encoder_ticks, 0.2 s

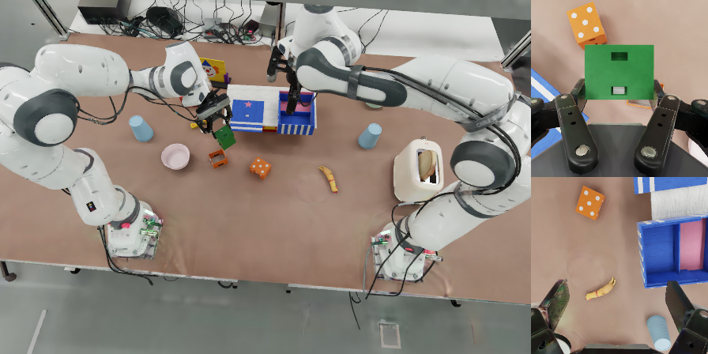R joints 44 0 8 -104 4 108 -32, 345 -55 377, -2 8 -100, 99 -10 -3, 85. L joints -57 -6 21 -140 -33 127 127, 316 198 203, -31 -34 -89, -66 75 -6, 60. Camera -292 -4 1190, 40 2 -92, 8 -100 2
2548,2049,2134,861,2095,3282,1686,85,1404,1984,2284,460,1677,3491,3490,60

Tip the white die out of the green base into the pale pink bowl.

2546,2074,2132,870,2126,3311,1697,85,1401,1997,2277,519,1648,3449,3406,20
